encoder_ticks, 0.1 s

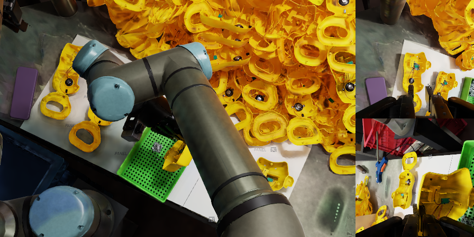R joints 140 -68 93 -75 -120 51, 285 92 152, 1 -75 -66, -19 64 -74, 4. L joints 133 -92 106 -99 -110 205, 301 572 241, 18 -31 -93, 29 -89 35, 21. Camera 73 5 998, 27 16 -95, 50 -86 0
3637,1275,3108,1199,677,2625,4,3557,1003,3249,917,794,4383,21

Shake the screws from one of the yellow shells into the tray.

3565,1125,3275,988,767,2475,0,3557,1010,3269,890,794,4383,20
